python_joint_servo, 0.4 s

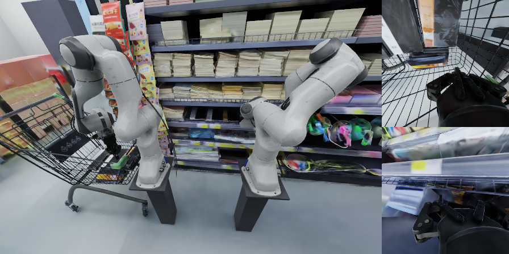R joints 103 -45 -116 -149 -147 123 115, 518 -377 31, 69 -34 -64, 29 94 -19, 85. L joints 65 10 7 -157 25 146 -122, 57 594 -1, -33 -22 -92, -14 -95 28, 1. Camera -526 -7 689, 80 11 -58, 10 -99 -6
right.servo_j([1.801, -0.786, -2.032, -2.600, -2.570, 2.141, 2.008])
right.gripper.move(0.085)
left.servo_j([1.127, 0.170, 0.126, -2.745, 0.434, 2.553, -2.125])
left.gripper.move(0.001)

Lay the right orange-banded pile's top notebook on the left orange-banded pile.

right.servo_j([1.852, -0.735, -2.052, -2.598, -2.589, 2.107, 1.920])
